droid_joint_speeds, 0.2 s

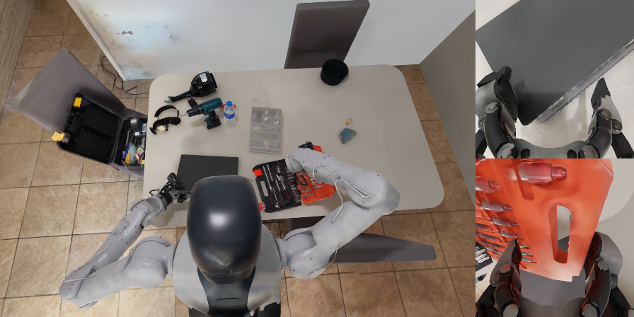R joints 59 -50 -77 -116 14 47 62, 344 -445 156, 3 -60 -80, 12 -79 59, 84. L joints 124 -28 -95 -129 46 -13 -20, 312 216 84, 56 -56 -61, -71 -71 0, 91. Camera 55 -39 1241, 32 -1 -95, -5 -100 -1

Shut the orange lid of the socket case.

[0.01, -0.04, -0.04, 0.01, 0.08, -0.02, -0.07, 0.34, 0.00, 0.00, 0.00, 0.00, 0.00, 0.00, 0.00, 0.25]
